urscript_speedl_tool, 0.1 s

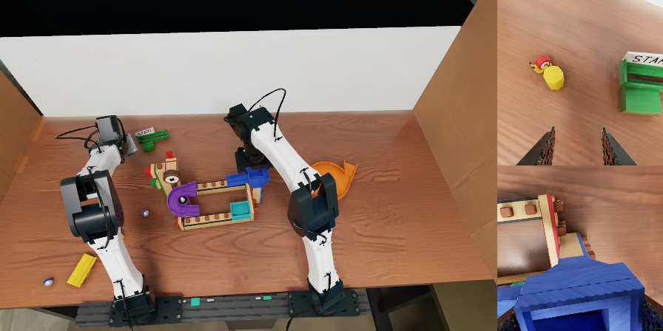R 26 778 517, 9 99 13, 99 -11 13, 65. L -449 847 654, -28 73 62, 89 -4 45, 32. Camera 964, 0 83 56, 100 0 0

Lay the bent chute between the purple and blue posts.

speedl(in_tool([0.000, 0.000, 0.000, 0.00, 0.00, 0.00]), a=5) # right
rq_move(195) # right
speedl(in_tool([-0.026, -0.058, 0.075, 0.00, 0.02, 0.12]), a=5) # left
rq_move(174) # left
